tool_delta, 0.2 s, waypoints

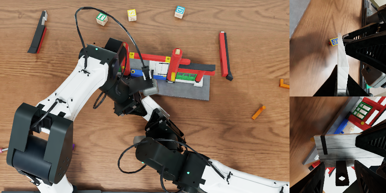R 59 752 205, -10 51 85, -62 -70 34, 51. L 6 754 220, 62 71 -34, 11 -51 -86, 6. Camera 885, 1 94 33, 100 -1 0

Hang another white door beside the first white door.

R500502500499499500463 L500500500500500499494
